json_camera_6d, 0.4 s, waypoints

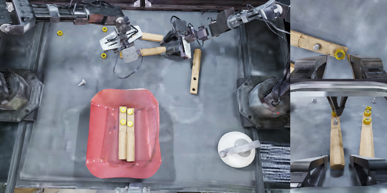R 72 -196 911, -85 23 48, -8 -94 32, 40. L -89 -182 889, 0 33 95, -90 40 -14, 31. Camera 831, 0 -30 -95
{"right": {"position": [0.072, -0.196, 0.911], "rotation": [-0.524, -0.235, -0.819, -0.076, -0.945, 0.319], "gripper": 0.040}, "left": {"position": [-0.089, -0.182, 0.889], "rotation": [0.427, 0.855, -0.295, -0.904, 0.403, -0.139], "gripper": 0.031}}

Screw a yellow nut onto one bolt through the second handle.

{"right": {"position": [0.072, -0.196, 0.911], "rotation": [-0.524, -0.236, -0.819, -0.074, -0.945, 0.319], "gripper": 0.039}, "left": {"position": [-0.089, -0.181, 0.886], "rotation": [0.980, 0.178, -0.083, -0.195, 0.932, -0.304], "gripper": 0.032}}
